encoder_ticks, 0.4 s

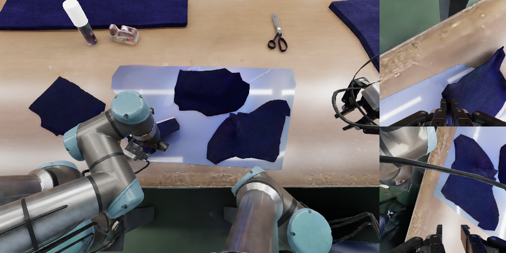R joints 44 -124 112 -77 -90 27, 263 -394 335, 0 0 -100, 96 28 0, 30. L joints 32 -107 141 -124 -90 -29, 272 125 89, 0 -1 -100, 48 88 0, 9. Camera 77 -2 756, 38 0 -93, -1 -100 0
2546,633,3318,1170,1024,2359,30,2413,829,3650,639,1023,1717,9

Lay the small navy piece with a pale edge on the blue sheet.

2546,633,3318,1170,1024,2359,30,2301,1041,3615,463,1023,1609,0
